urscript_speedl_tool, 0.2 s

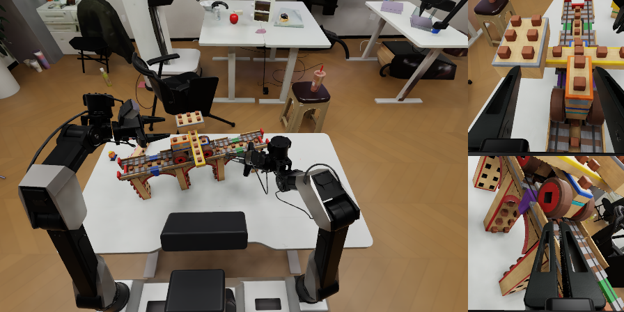R -12 577 462, -97 5 24, 17 -56 81, 5. L -224 479 502, 87 26 42, 40 12 -91, 63. Camera 804, 1 78 63, 100 -1 0

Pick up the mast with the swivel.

speedl(in_tool([0.000, 0.000, 0.000, 0.00, 0.00, 0.00]), a=5) # right
rq_move(242) # right
speedl(in_tool([0.030, -0.085, -0.108, 0.52, -0.03, 0.13]), a=5) # left
rq_move(80) # left
